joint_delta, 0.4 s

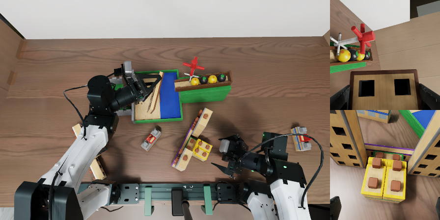R joints -11 42 22 -55 -50 -74, 146 -147 118, 32 72 -62, 93 -37 5, 89. L joints -8 79 40 26 50 -66, 356 75 269, 53 -84 -13, -15 -24 96, 63. Camera 60 37 806, 34 2 -94, 0 -100 -2

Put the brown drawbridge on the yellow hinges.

R500500500500500500501 L419440455557514358487
